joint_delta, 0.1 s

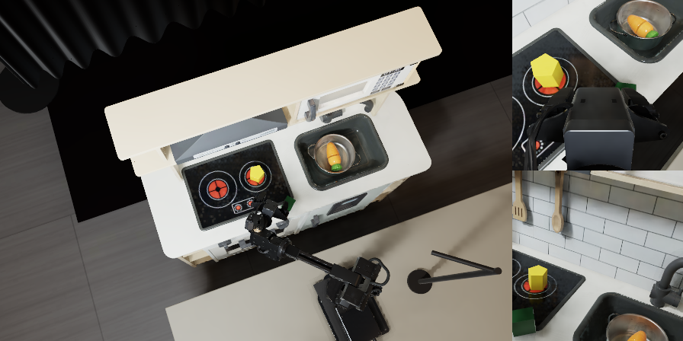R joints 40 -3 19 -47 77 100, 286 92 139, 49 -53 -70, -74 -67 -1, 50. Camera 65 238 1425, 24 -10 -97, -41 -91 0

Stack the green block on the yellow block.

R536487538480531565501
